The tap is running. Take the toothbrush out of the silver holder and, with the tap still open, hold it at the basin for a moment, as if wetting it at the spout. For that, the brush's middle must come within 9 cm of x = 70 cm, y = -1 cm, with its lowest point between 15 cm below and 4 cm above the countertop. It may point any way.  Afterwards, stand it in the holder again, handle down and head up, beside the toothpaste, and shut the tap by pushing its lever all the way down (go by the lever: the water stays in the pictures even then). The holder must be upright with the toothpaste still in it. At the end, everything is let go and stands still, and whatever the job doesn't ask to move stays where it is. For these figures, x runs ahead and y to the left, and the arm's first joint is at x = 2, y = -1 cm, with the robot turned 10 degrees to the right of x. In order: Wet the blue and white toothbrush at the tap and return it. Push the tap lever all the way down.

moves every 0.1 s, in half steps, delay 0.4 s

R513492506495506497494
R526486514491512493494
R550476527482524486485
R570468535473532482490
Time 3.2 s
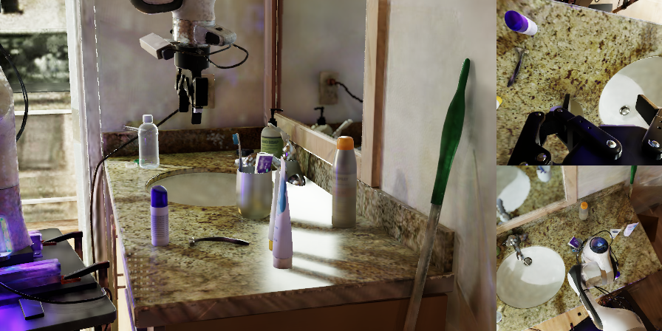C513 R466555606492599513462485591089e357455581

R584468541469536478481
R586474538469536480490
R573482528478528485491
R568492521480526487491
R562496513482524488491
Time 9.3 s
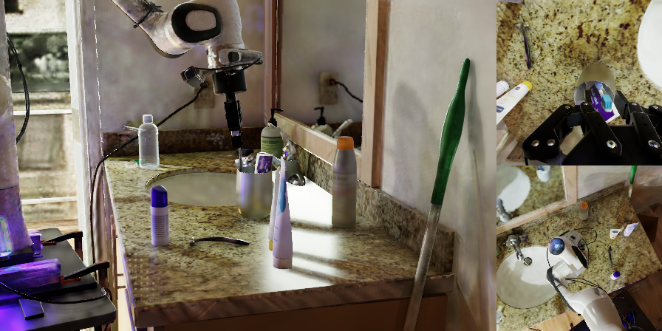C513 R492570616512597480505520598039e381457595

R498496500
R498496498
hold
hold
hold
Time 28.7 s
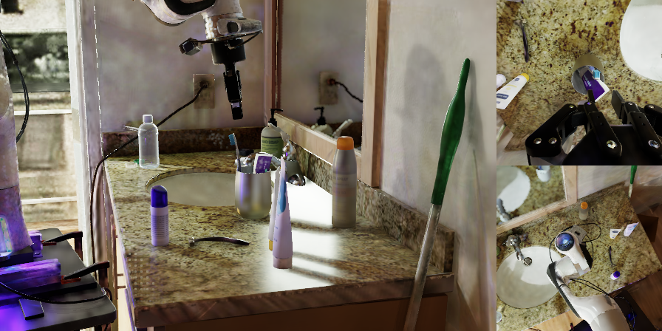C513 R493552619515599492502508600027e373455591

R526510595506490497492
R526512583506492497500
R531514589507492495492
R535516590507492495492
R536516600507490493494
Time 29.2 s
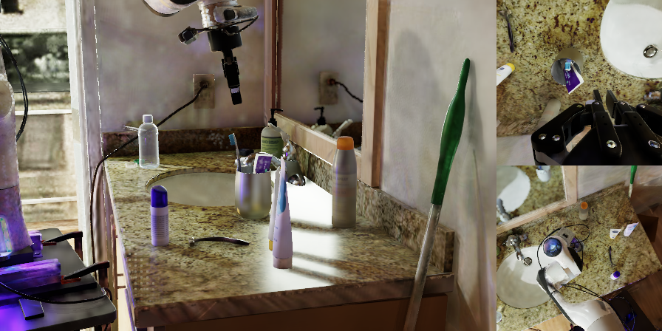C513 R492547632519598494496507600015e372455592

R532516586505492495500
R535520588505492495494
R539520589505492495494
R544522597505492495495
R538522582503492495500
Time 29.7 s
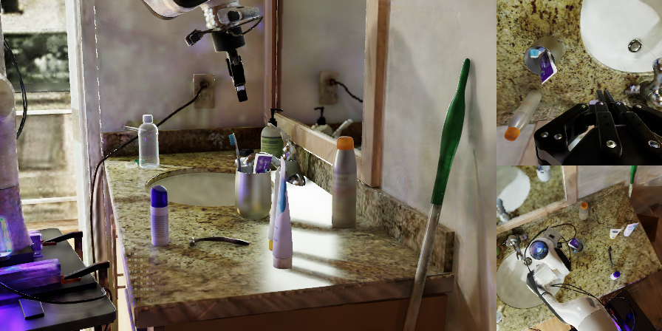C513 R496547647523597497491505599007e376456596

R540524583503494495500
R545526587503494495500
R548526594503492494499
R544524581503494495499
R544528583501494496499
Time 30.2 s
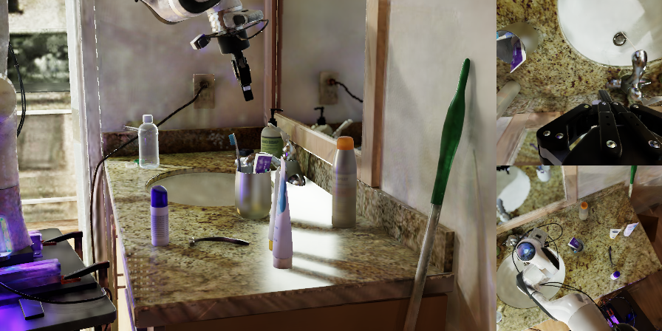C513 R500549662526597501486503599001e383458601

R546530586501494496499
R552530594503494494499
R546528582503494495499
R546532582501494496499
R546530580501494496499
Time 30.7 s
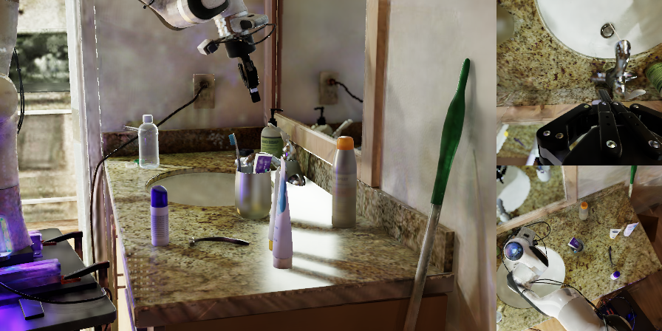C513 R504551676529596504482501598001e390462607

R545530578501494496499
R543528575501496496499
R537526561
R534524552501498496499
R528522542
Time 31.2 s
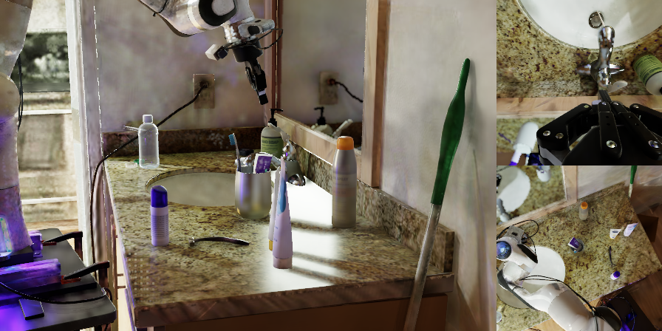C513 R510555689531595506479501598001e397467614

R525518537
R523518533
R521518531500496498499
R518518530
R518518528
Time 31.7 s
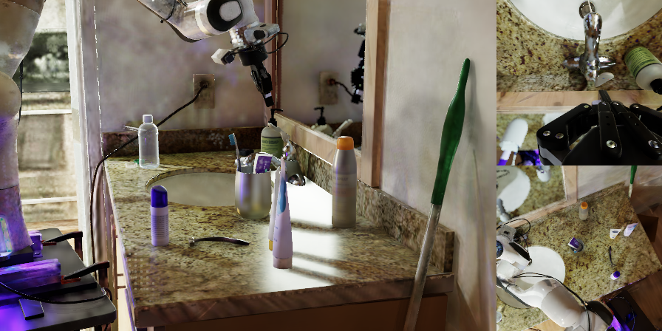C513 R514557698532594507478500597001e402472619

R516518524
R513516518
R510516515
R508514511
R505514509
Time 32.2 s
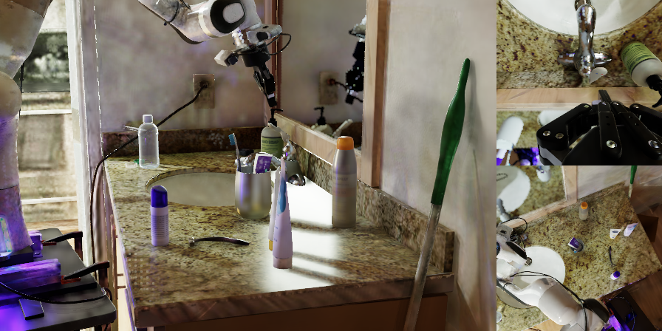C513 R516558702533594508477499597001e404474621

R505512507
R505512507
R505512505
R505510503
R502506500
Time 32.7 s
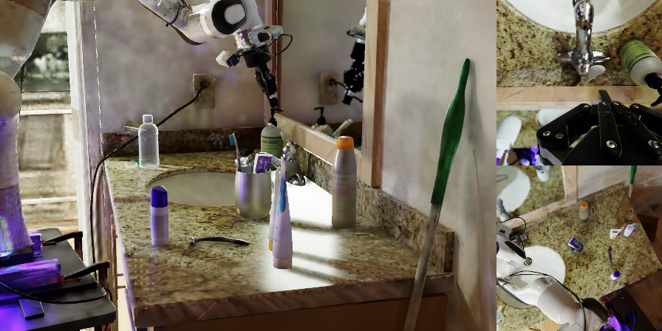C513 R517558703533594509477499597001e405476622

hold
R501496496
R499496496
R499496496
hold
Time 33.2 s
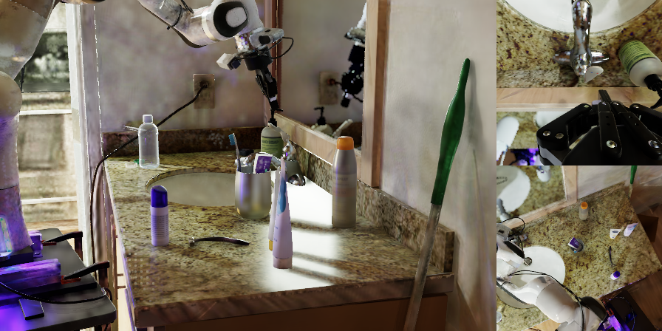C513 R517560704533594509476500597001e406477623

hold
hold
hold
hold
hold
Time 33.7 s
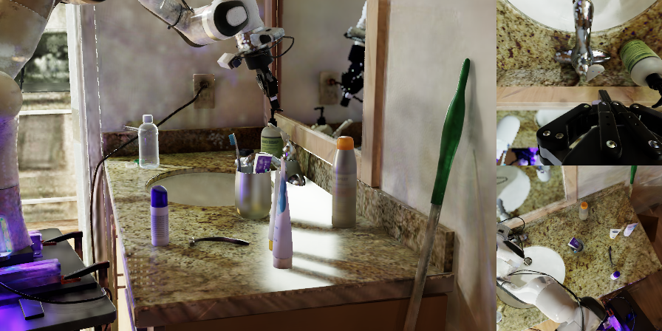C513 R518560704533594508476500597001e406477623

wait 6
R500518500
R506538501
R508556501
R512570502
R504562501
R494552499
R483538496505502495499
R477528491505502495499
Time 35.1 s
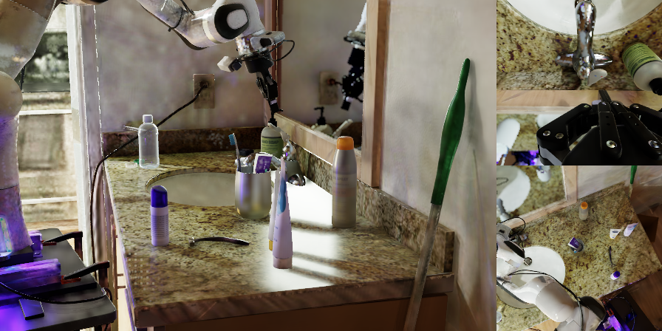C513 R518564703532595507476501597001e407478624

R472526486503502495499
R463530479
R460536475
R462538475
R469532480
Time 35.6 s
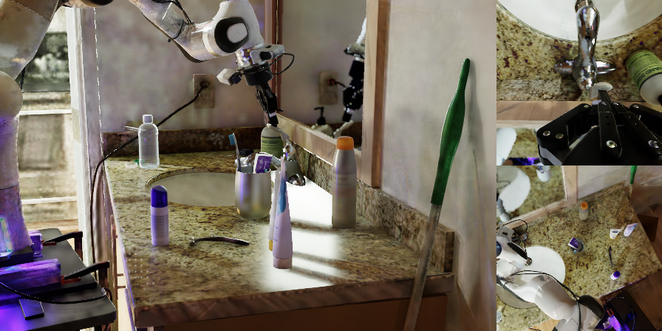C513 R517571702532595507475501597001e408479624

R475532483
R480530485503504495499
R482530486503504495499
R484526490
R487526492
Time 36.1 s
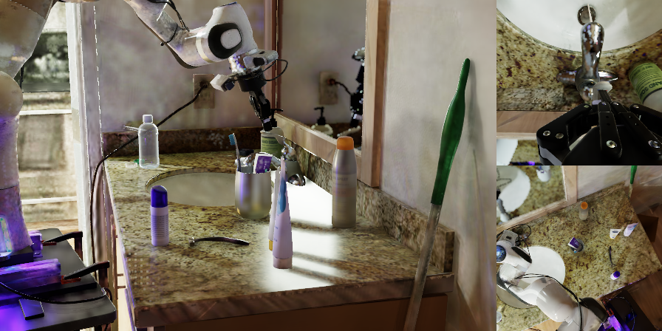C513 R512575699532595507475501597001e405476623

R489526493
R489528495
R492526497
R492520499
R492520499
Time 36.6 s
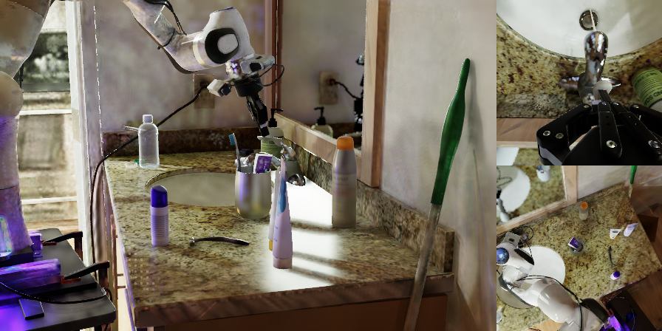C513 R510578697532595507476501597001e404475622

R492520499
R492520499
R492520499
R492520499
R492520499
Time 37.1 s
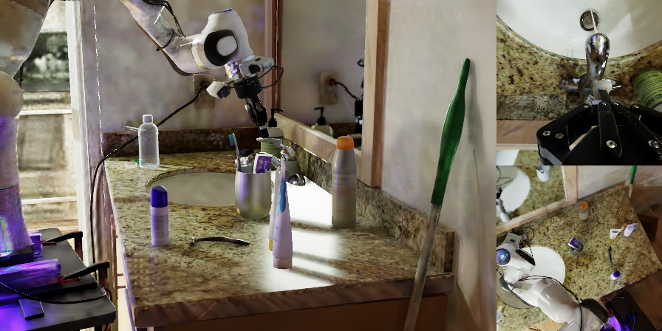C513 R510579697532594507476501597001e404475622

R492520499
R494496499
R496472501
R486428498502502498524
R475388493502502498523
R454364488502502500540
R434356487502502500540
R429380486502500502540
R429408486503500504540
R446452489503500504540
R465484493503500504540
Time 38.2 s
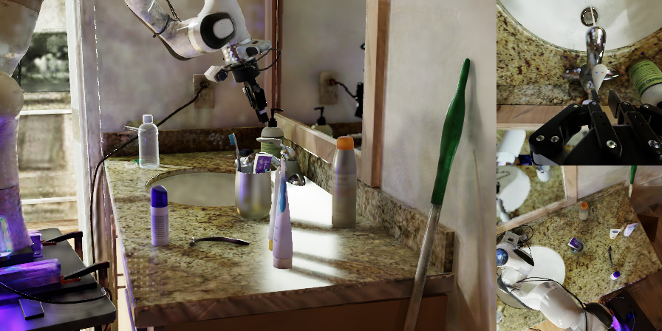C513 R509565696534594507476501597026e399470619

R477504497503500504531
R484512500503500504522
R486510502503500504513
R488506504
R490502503
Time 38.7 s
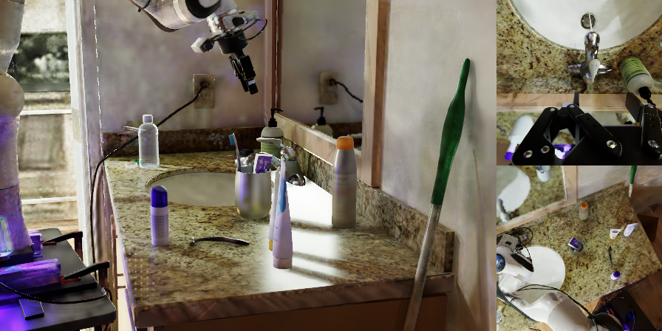C513 R501549694535594507477501597071e390464613

R494500503
hold
hold
R502498498
hold
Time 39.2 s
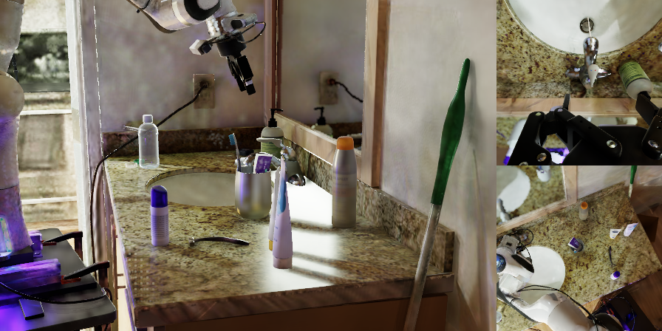C513 R499550694533594507477501597089e390464613

hold
hold
R503500504
R503500504
R503500504
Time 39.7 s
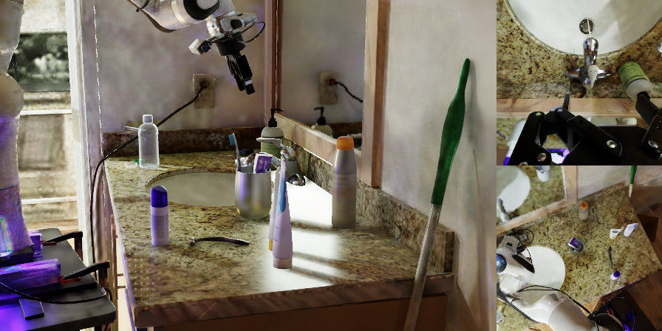C513 R499550694533594508477500597089e390463612

hold
hold
hold
hold
hold
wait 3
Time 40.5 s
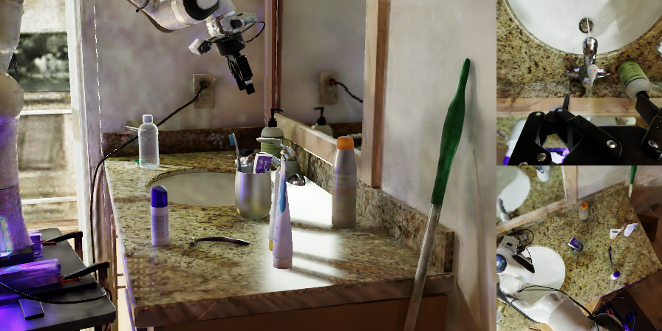C513 R499550694533594508476500597089e390463612

hold
hold
hold
hold
hold
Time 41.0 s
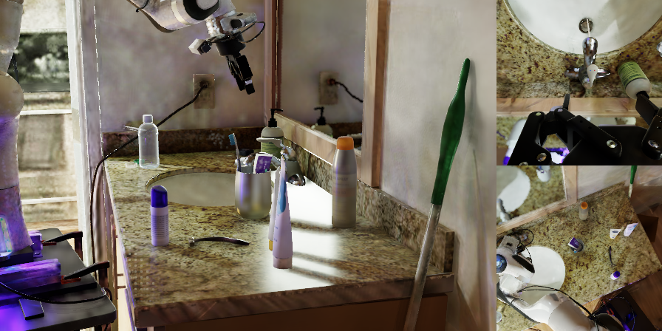C513 R499550694533594508476500597089e390463612

hold
hold
hold
hold
hold
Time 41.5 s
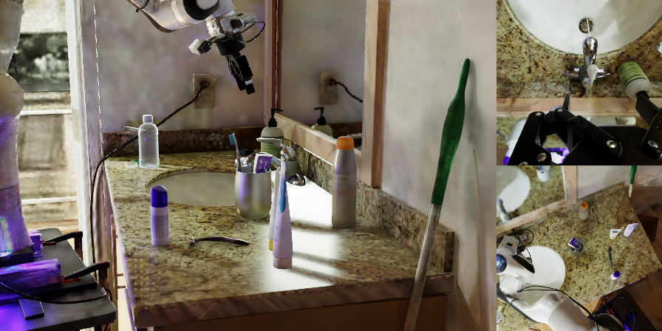C513 R499550694533594508476500597089e390463612

done
